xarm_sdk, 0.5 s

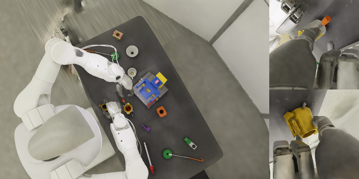R 245 91 32, -38 32 -87, -65 -76 0, 38, tips -50 -75 197, -48 -121 196, -23 -77 97, -4 -81 91, 15 -88 82. L 407 82 82, -42 -40 -81, 91 -26 -34, 31, tips -45 78 197, -43 116 196, -21 75 100, -1 76 94, 18 83 84. Camera 385 -87 1322, 8 14 -99, 87 -50 0
right.set_servo_cartesian([245.4, 90.6, 32.1, 180.0, 30.0, -40.2])
right.set_gripper_position(337)
right.move_thumb(-50.0, -74.5, 196.8)
right.move_index(-47.5, -121.1, 196.5)
right.move_middle(-23.1, -77.4, 96.7)
right.move_ring(-3.6, -80.5, 90.8)
right.move_little(15.5, -87.7, 82.0)
left.set_servo_cartesian([407.3, 81.6, 82.2, -157.6, 28.3, 85.2])
left.set_gripper_position(266)
left.move_thumb(-44.6, 77.6, 197.4)
left.move_index(-42.8, 116.5, 196.5)
left.move_middle(-20.6, 75.4, 100.5)
left.move_ring(-1.0, 76.1, 94.2)
left.move_little(18.2, 82.8, 84.5)

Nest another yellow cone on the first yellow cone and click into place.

right.set_servo_cartesian([245.8, 89.8, 62.2, 180.0, 30.3, -40.3])
right.set_gripper_position(0)
right.move_index(-47.5, -120.9, 196.4)
left.set_servo_cartesian([407.4, 81.6, 82.1, -157.6, 28.2, 85.2])
left.set_gripper_position(288)
left.move_thumb(-44.2, 78.3, 197.2)
left.move_index(-42.7, 116.3, 196.4)
